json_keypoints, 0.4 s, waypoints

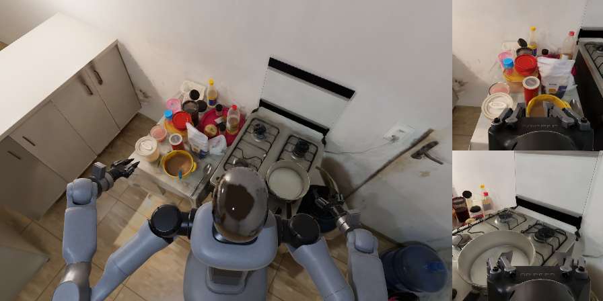R 252 -388 358, 85 25 -46, 28 -96 -1, 74. L 301 465 387, 75 -29 -59, -37 -93 -1, 30. Camera -184 29 1475, 47 2 -88, 8 -100 2
{"right": {"points": [149.6, -418.5, 412.7, 239.0, -343.5, 358.3, 265.1, -433.4, 357.6]}, "left": {"points": [210.8, 499.8, 458.4, 291.6, 441.3, 387.1, 310.0, 488.1, 387.3]}}

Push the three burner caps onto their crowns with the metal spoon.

{"right": {"points": [183.7, -463.6, 442.3, 264.2, -383.1, 380.1, 297.0, -476.6, 380.4]}, "left": {"points": [210.8, 499.7, 458.4, 291.6, 441.1, 387.2, 310.1, 488.0, 387.5]}}
